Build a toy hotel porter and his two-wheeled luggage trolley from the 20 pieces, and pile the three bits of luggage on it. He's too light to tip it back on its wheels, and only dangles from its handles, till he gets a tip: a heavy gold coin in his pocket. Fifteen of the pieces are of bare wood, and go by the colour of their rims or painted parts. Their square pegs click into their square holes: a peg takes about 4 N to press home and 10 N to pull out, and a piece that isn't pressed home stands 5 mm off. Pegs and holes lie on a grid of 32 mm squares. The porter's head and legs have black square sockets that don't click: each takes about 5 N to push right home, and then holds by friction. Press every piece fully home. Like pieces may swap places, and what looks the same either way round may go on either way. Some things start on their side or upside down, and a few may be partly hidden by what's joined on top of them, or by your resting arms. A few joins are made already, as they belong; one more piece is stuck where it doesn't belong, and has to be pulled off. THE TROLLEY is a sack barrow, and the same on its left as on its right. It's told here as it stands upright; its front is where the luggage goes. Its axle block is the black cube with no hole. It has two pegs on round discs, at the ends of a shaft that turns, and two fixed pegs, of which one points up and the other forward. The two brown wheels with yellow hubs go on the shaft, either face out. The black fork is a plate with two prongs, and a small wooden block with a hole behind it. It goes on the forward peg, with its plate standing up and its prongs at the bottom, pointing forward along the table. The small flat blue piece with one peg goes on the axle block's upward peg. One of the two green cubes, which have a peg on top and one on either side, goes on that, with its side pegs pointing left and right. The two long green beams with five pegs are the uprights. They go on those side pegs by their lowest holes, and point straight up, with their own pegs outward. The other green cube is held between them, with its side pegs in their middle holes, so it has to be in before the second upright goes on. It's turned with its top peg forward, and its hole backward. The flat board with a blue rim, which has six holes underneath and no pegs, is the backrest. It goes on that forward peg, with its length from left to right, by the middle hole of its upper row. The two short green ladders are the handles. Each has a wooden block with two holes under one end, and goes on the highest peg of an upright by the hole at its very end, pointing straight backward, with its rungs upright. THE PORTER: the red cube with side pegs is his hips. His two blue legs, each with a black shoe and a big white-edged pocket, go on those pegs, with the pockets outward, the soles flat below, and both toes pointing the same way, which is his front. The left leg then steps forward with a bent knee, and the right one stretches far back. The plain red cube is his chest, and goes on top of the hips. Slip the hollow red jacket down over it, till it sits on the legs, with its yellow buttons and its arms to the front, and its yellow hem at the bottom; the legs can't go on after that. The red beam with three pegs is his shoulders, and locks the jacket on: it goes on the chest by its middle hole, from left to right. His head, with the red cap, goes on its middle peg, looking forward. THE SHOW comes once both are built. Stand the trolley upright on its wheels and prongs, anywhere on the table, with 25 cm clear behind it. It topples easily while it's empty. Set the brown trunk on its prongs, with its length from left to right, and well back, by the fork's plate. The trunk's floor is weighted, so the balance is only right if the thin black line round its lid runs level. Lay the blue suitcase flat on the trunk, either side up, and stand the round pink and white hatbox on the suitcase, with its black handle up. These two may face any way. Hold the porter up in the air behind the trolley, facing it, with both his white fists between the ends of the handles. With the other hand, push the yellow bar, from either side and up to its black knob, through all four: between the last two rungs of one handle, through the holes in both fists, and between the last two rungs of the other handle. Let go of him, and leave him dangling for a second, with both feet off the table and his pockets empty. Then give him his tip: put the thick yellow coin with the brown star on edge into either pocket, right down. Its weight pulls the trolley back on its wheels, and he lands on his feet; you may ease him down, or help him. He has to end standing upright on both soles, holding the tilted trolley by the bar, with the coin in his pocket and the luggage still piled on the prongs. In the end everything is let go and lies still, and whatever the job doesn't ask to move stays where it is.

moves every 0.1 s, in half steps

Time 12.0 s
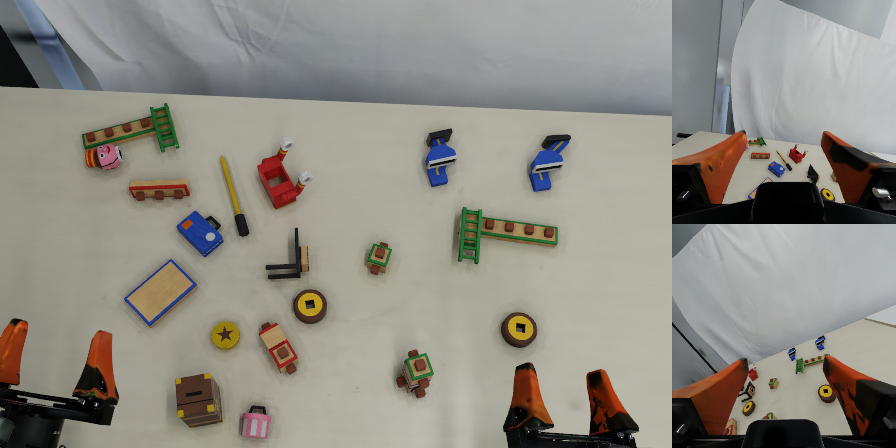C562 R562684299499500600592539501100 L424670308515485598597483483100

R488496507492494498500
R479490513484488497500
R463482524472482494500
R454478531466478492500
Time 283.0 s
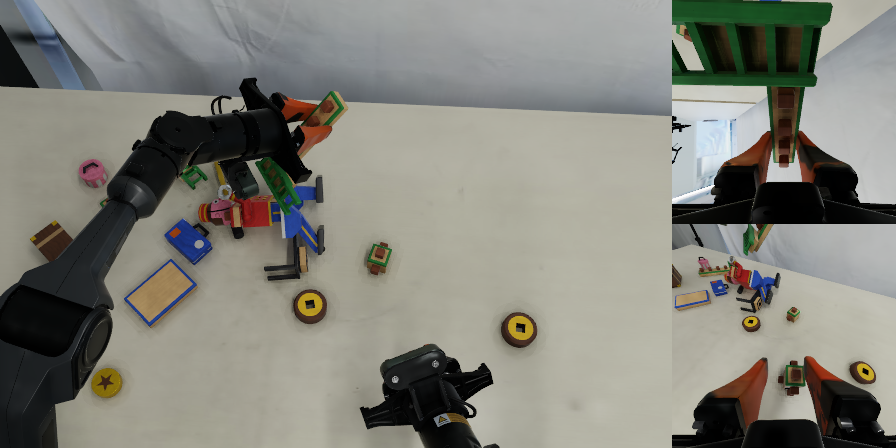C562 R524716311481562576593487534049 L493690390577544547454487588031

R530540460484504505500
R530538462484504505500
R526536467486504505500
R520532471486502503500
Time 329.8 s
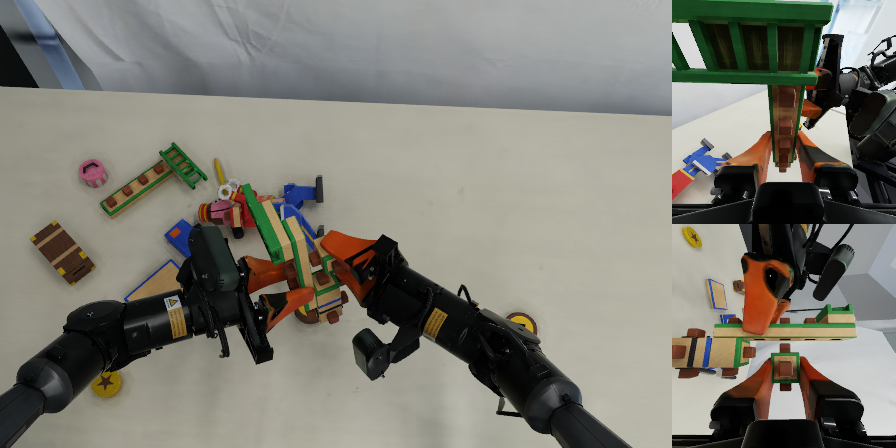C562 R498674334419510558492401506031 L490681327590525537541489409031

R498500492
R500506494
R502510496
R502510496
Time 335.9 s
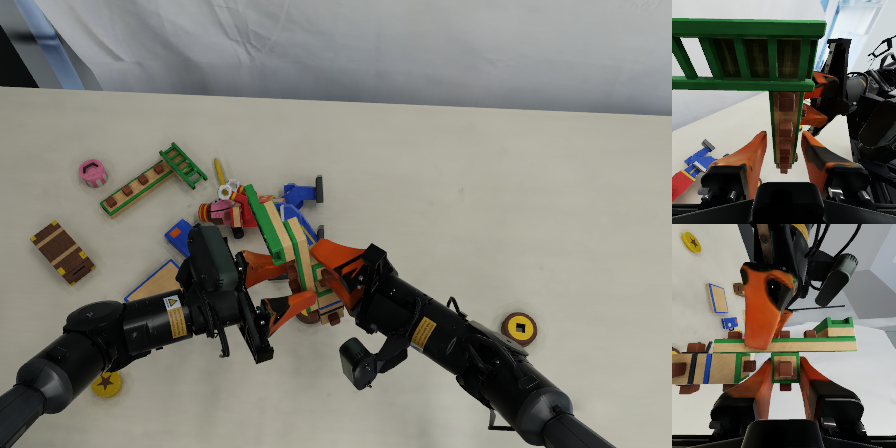C562 R495675332420511560492401507031 L490680327589524538541489409046

hold
hold
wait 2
R507498522496508500490 L484496493
R516496543492518502490 L465492486
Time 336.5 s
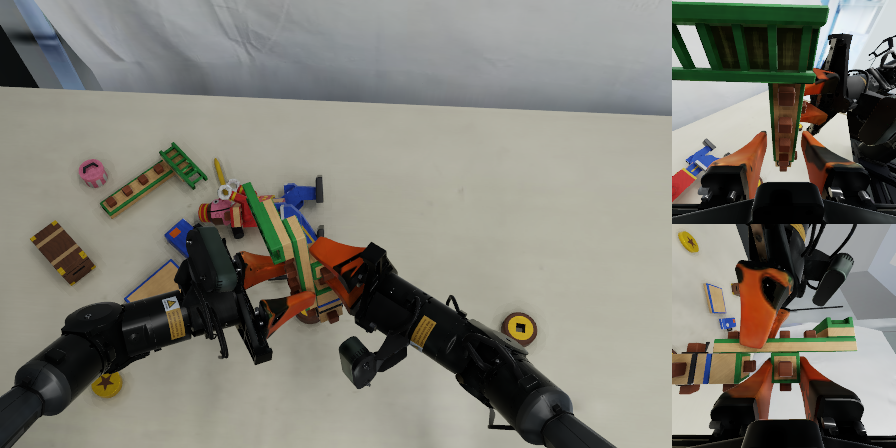C562 R495673333421510560493400506031 L488680327589524538542490410046

R528498567484528505490 L453488480508502502500
R541506584476538507490 L451484475516504503500
R536512568478532505490 L467486478516506503500
R542514570474534505490 L485488485526506505500
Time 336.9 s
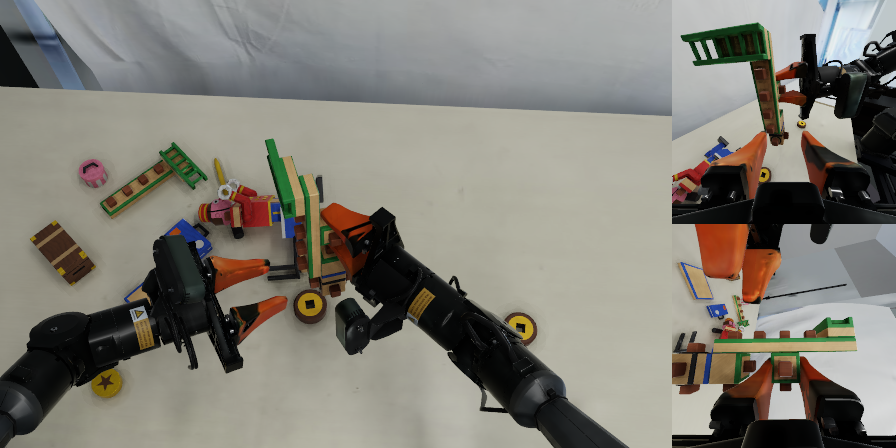C562 R498672343430512571498401514031 L481678325588523541542497409046

R548516574470536508490 L500490492536508506500
R554518579467540512490 L504488498545506510500
R558520579465542514490 L504484502547504510500
R556524571463542516490 L504486502547502510500
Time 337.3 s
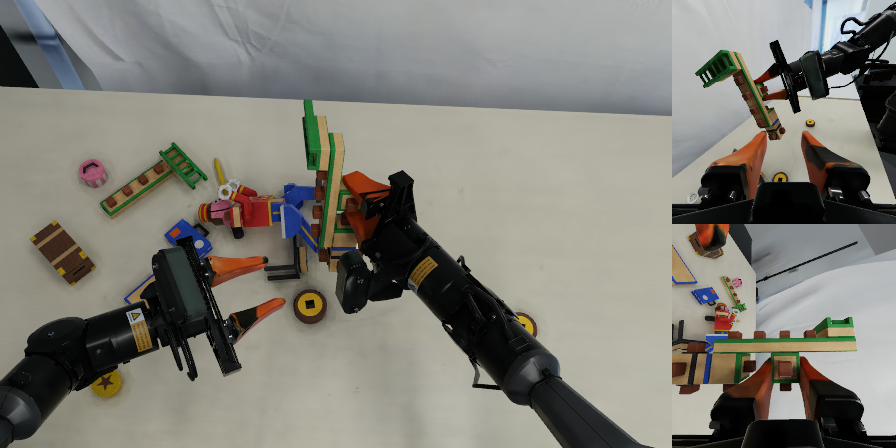C562 R505672354444519581508404528031 L481677325588519544540521411046

R554526565461540516490 L502488502547500512500
R549530557461538518490 L500490504549498513500
R547532552459536518490 L498492506547498514500
R542534544459534520490 L498494508547496516515
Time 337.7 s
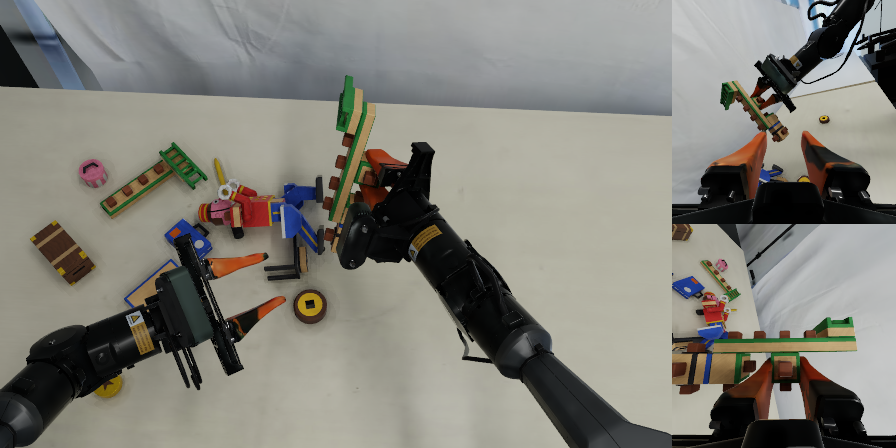C562 R511675363458530586524412542031 L481675325587513548537548420049

R538534536459532520490 L498494508545496516515
R532536528457528522490 L496496508545494518508
R525536523457526524490 L494496508545494518500
R517536515455524524490 L494496508543494520500
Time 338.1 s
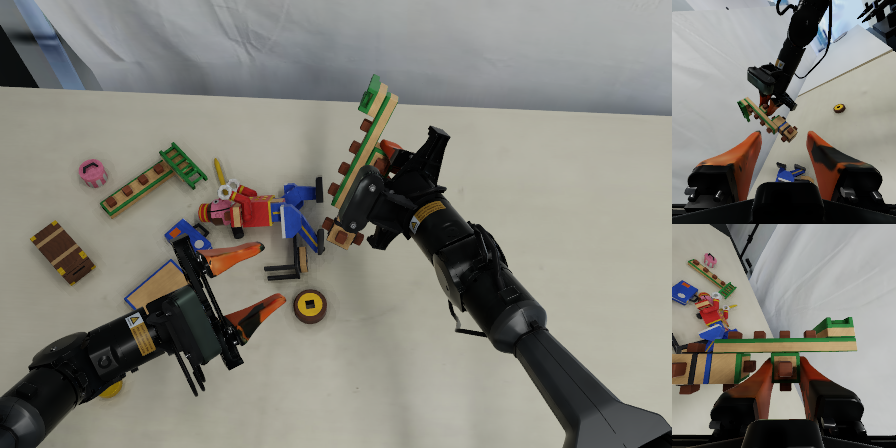C562 R515679368466543584541426554031 L480675326584509553533570436060

R511536511455522526490 L494496508543494520500
R504536506455518526490 L494498506543492520500
R500534500455516528490 L494500506543492522500
R492530494455514528490 L492500506541492522500
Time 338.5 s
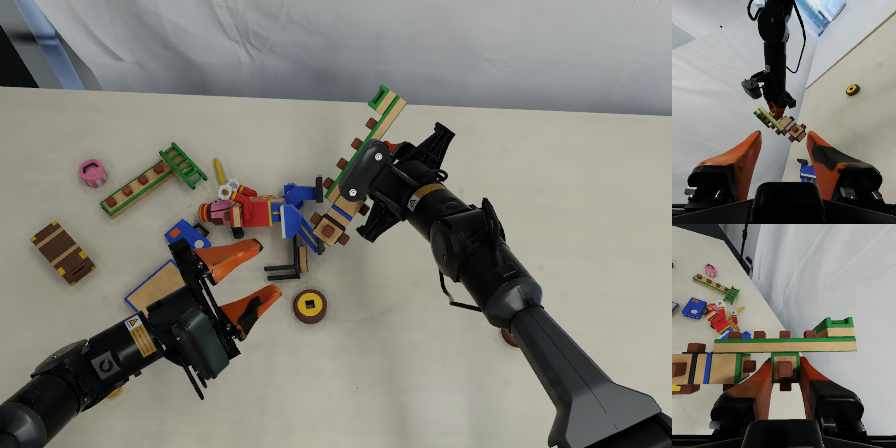C562 R514682369467555576556447563031 L479675327581506558525587457060

R483528491453510529490 L492500508541492524500
R477522485453508529490 L490502509539492524500
R473520481454506531490 L490502509539490526500
R469514476456504530490 L490504507539490526500
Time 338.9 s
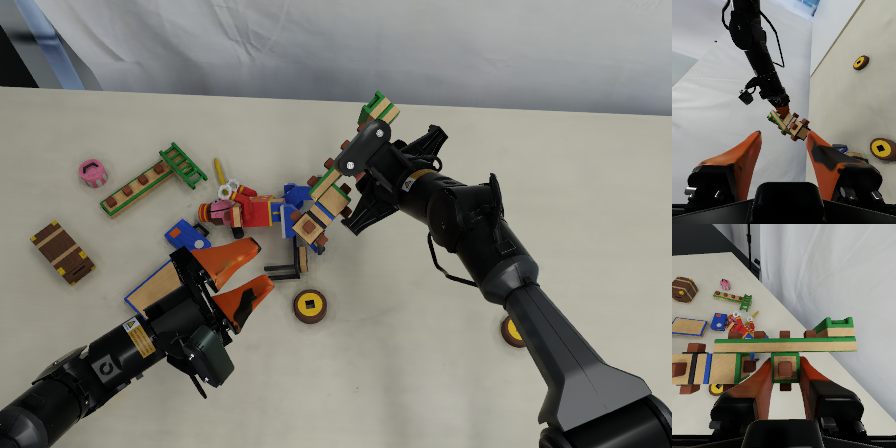C562 R510684367460565565566471570031 L478676329578503563513597479060

R465510474456500530490 L490504507540490528500
R465506474461498528490 L488504507538490528500
R469504474465496524490 L488504507536490530500
R483504479477498515490 L488506507536490530500
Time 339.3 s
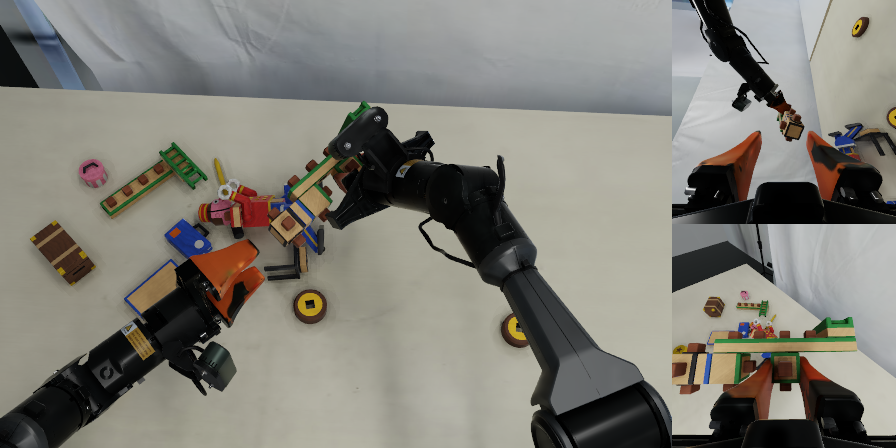C562 R504684364450569553568493573031 L476677330574502567496600501060

R493506486484498507490 L488508507536490530500
R501508490490500503490 L497508514532492528500
R504510494492500500490 L507506520525494525500
R504510494492500500490 L511506517515496515500
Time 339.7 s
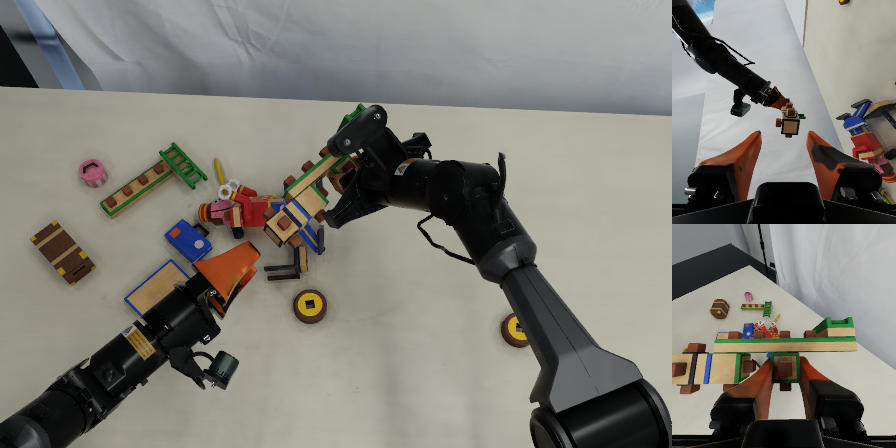C562 R503683364449569551568497573031 L475678332571502571480596517060

R504510492492500500490 L513504519506498508500
R504508494 L515502517
R502504496 L517500517
L519500517
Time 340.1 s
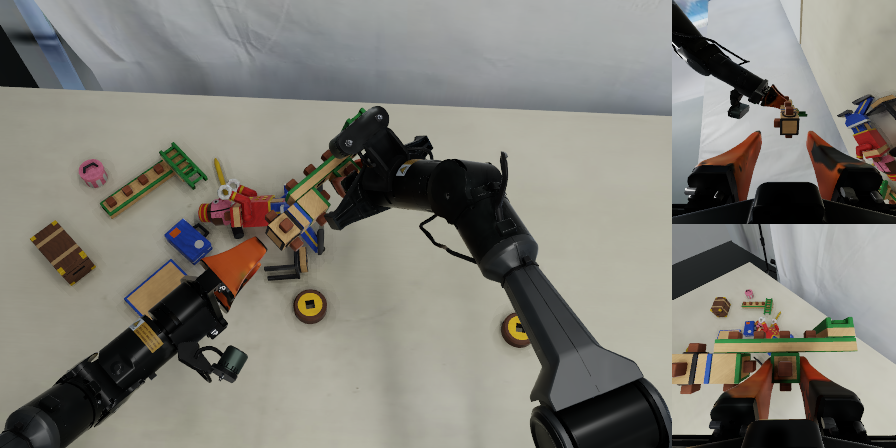C562 R503684363449571549568499573031 L476679334570502571477596519060

L519500519
L519500517
L513500513
L508498508
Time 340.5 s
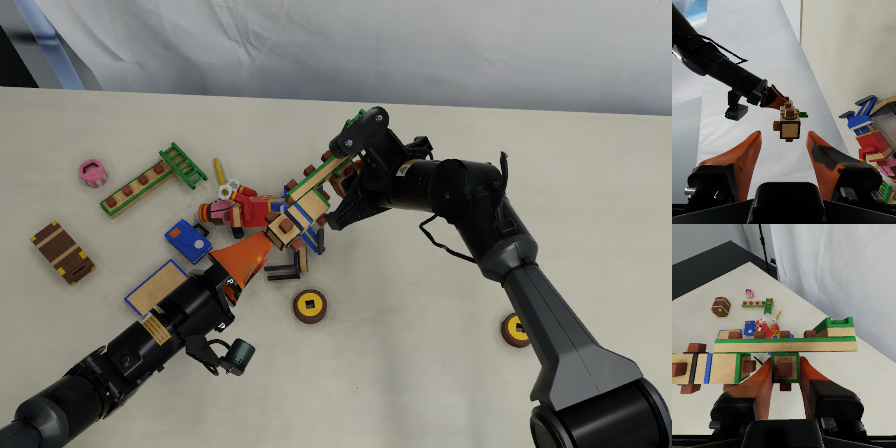C562 R503684363449571549568499573031 L478679336570503572477596519060

L506498506
L506500506
L506498506
L506498506
L506498504
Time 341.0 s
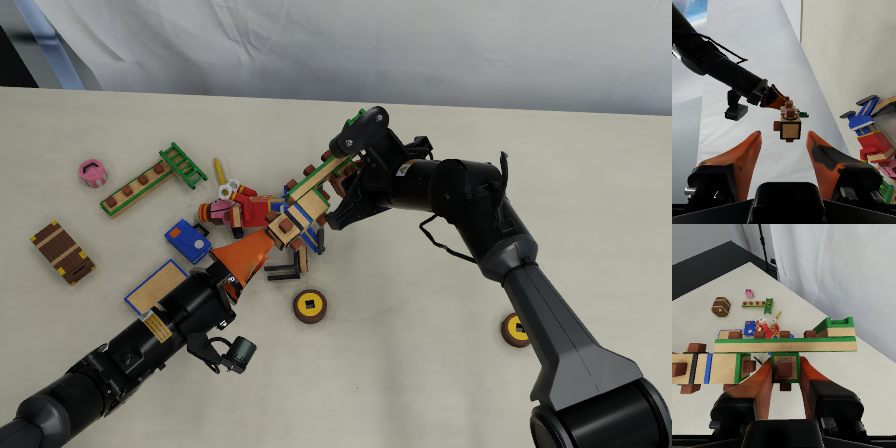C562 R503684363449571549568499573031 L478679336570502571477596519060

L504500502
hold
hold
hold
